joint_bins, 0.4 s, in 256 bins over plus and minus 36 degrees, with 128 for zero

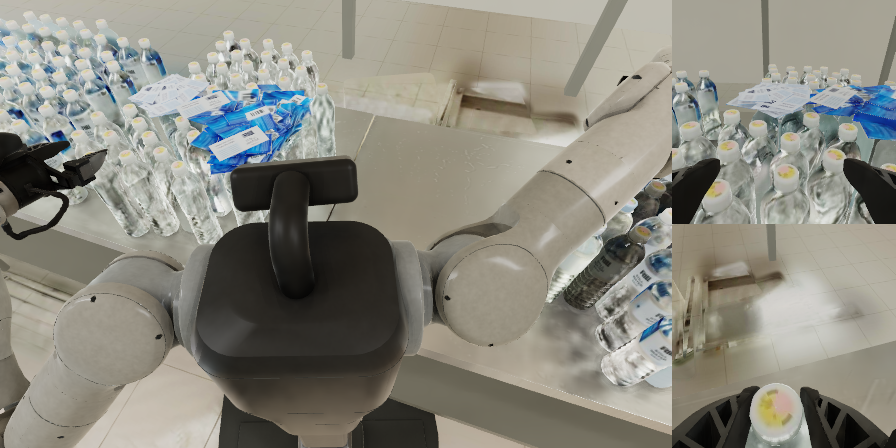R joints -133 39 69 -43 155 28 12, 477 -765 248, 59 -44 -68, -60 -80 -1, 29. L joints 120 -47 -160 -123 -49 52 -50, 355 398 313, 88 -38 -27, -39 -92 2, 82. Camera -217 -24 771, 62 -4 -78, -8 -100 -2

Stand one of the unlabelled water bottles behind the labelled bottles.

131 124 113 131 139 127 127 0 128 128 128 128 128 128 128 255
